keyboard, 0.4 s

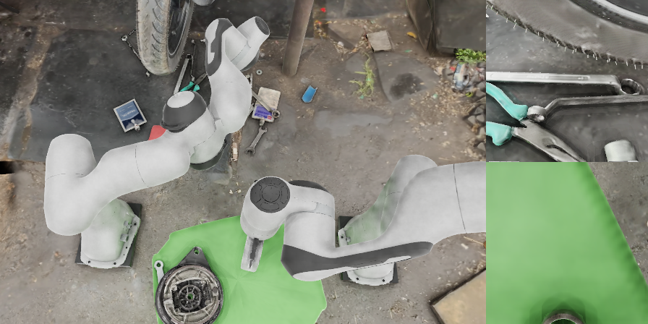R 46 903 223, -5 100 0, 22 1 97, 24. L -99 1111 917, -63 77 8, 12 0 99, 45. Camera 1187, 2 91 42, 100 -2 0

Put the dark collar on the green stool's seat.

R> r1 x24 L> d13 f19 w42
